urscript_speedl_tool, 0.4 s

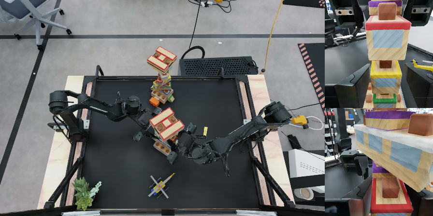R 21 817 240, -81 17 56, 57 0 82, 31. L -13 865 259, 80 18 -57, -58 -1 -81, 45. Camera 1010, 0 91 41, 100 0 0

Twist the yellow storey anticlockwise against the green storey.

speedl(in_tool([0.000, 0.000, 0.000, 0.00, 0.00, 0.00]), a=5) # right
rq_move(255) # right
speedl(in_tool([0.002, -0.003, 0.020, 0.00, 0.00, 0.00]), a=5) # left
rq_move(110) # left
